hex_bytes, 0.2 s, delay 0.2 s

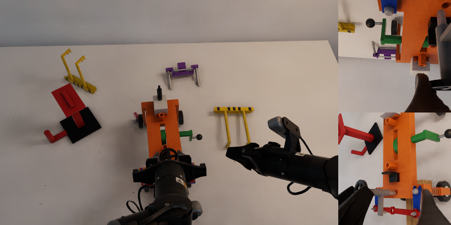R 148 621 285, -68 58 45, 67 74 6, 26. L -1 622 277, -3 65 76, -100 4 -7, 39. Camera 813, 0 84 54, 100 0 0

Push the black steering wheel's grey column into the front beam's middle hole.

81081C7FF7F08167BEBB38038057FF8067FD806FFF
